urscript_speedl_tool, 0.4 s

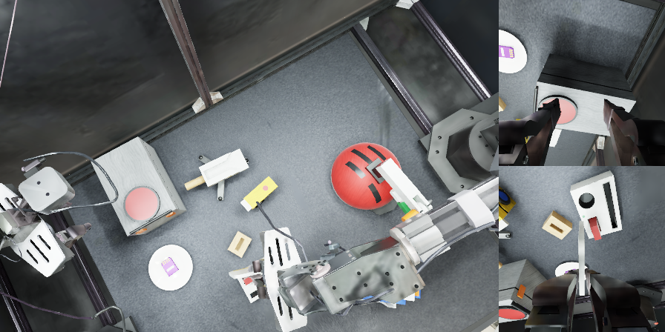R 7 606 -93, -38 92 -8, 18 -1 -98, 5. L -306 561 7, 19 96 19, -69 0 72, 44. Camera 753, 0 99 17, 100 0 0

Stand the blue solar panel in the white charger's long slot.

speedl(in_tool([0.026, 0.086, 0.008, -0.12, 0.35, -0.53]), a=5) # right
rq_move(255) # right
speedl(in_tool([0.000, 0.000, 0.000, 0.00, 0.00, 0.00]), a=5) # left
rq_move(40) # left
